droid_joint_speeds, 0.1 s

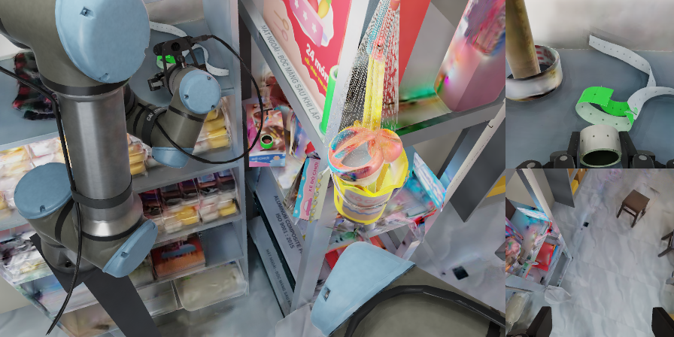R joints -74 -54 -112 -79 83 15, 371 -370 657, 46 0 -89, -1 -100 0, 88. L joints -72 -103 -148 22 132 -38, 391 485 374, 26 80 -55, 95 -31 0, 37. Camera -20 -288 1197, 37 43 -82, 75 -66 0

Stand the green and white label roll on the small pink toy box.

[0.00, 0.00, 0.00, 0.00, 0.00, 0.00, 0.00, -0.13, 0.30, -0.01, -0.38, 0.07, -0.12, 1.00]
